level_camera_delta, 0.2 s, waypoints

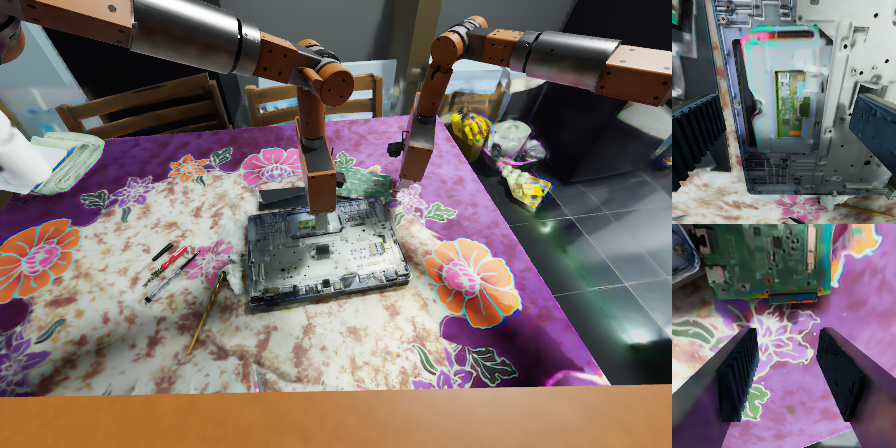R 162 495 551, -3 99 12, 22 -11 97, 38. L -36 476 432, 0 100 0, 20 0 -98, 79. Base. Head 0 52. Camera 552, 0 77 63, 100 0 0

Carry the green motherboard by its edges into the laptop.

R500500500500500500499 L502500511502505499499 E500499
